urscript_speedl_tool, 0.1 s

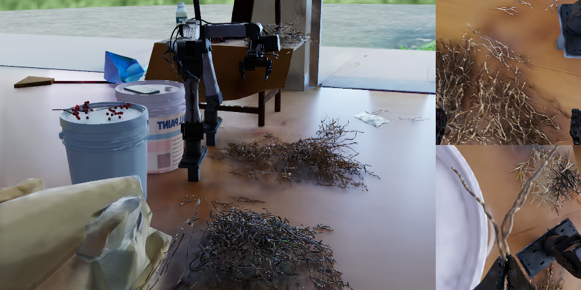R -164 439 2314, -32 80 51, 65 -21 73, 5. L 152 464 2293, -10 68 -73, -99 0 13, 93. Camera 820, 0 32 95, 100 1 0

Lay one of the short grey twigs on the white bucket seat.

speedl(in_tool([0.049, -0.096, 0.024, 0.49, -0.38, -0.44]), a=5) # right
rq_move(255) # right
speedl(in_tool([0.000, 0.000, 0.000, 0.00, 0.00, 0.00]), a=5) # left
rq_move(1) # left
